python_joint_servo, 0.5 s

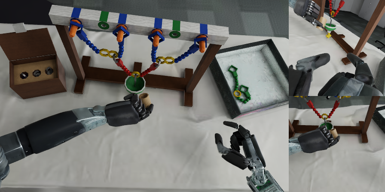R joints 8 -57 9 -118 -24 1 -15, 323 -263 147, 66 72 -21, 75 -61 25, 34, tips 9 14 127, 9 77 144, -2 35 87, -18 32 83, -36 29 82. L joints -70 29 -70 -72 -86 8 28, 416 -53 108, 53 -77 -36, -54 -63 56, 29, tips -7 8 126, -5 68 144, 4 33 85, 21 31 80, 37 31 78. Camera 154 1 757, 40 -7 -91, -1 -100 7
right.servo_j([0.136, -1.001, 0.150, -2.066, -0.419, 0.020, -0.259])
right.gripper.move(0.034)
right.move_thumb(0.009, 0.014, 0.127)
right.move_index(0.009, 0.077, 0.144)
right.move_middle(-0.002, 0.035, 0.087)
right.move_ring(-0.018, 0.032, 0.083)
right.move_little(-0.036, 0.029, 0.082)
left.servo_j([-1.224, 0.509, -1.219, -1.263, -1.504, 0.147, 0.483])
left.gripper.move(0.029)
left.move_thumb(-0.007, 0.008, 0.126)
left.move_index(-0.005, 0.068, 0.144)
left.move_middle(0.004, 0.033, 0.085)
left.move_ring(0.021, 0.031, 0.080)
left.move_little(0.037, 0.031, 0.078)

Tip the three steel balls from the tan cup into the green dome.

right.gripper.move(0.040)
right.move_thumb(0.009, 0.015, 0.127)
right.move_index(0.009, 0.076, 0.144)
left.servo_j([-1.188, 0.451, -1.107, -1.131, -1.270, 0.004, 0.622])
left.gripper.move(0.008)
left.move_thumb(-0.007, 0.007, 0.126)
left.move_middle(0.004, 0.034, 0.085)
